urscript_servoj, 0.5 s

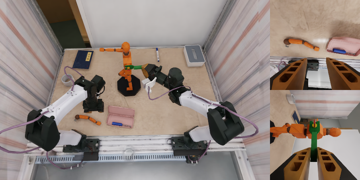R joints 27 77 38 40 -24 -90, 336 -52 281, 61 79 0, -1 0 100, 14. L joints -27 76 56 -74 0 -29, 168 221 116, -7 4 -100, 3 -100 -4, 46. Camera -171 4 939, 50 -1 -87, -2 -100 0
servoj([0.4799, 1.3439, 0.6619, 0.6908, -0.4261, -1.5776]) # right
rq_move(218) # right
servoj([-0.4698, 1.3254, 0.9770, -1.2977, -0.0060, -0.5045]) # left
rq_move(129) # left

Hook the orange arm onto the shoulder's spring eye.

servoj([0.4740, 1.3428, 0.6614, 0.6893, -0.4271, -1.5771]) # right
rq_move(255) # right
servoj([-0.3522, 1.2360, 0.9151, -1.2828, -0.0307, -0.8383]) # left
rq_move(130) # left
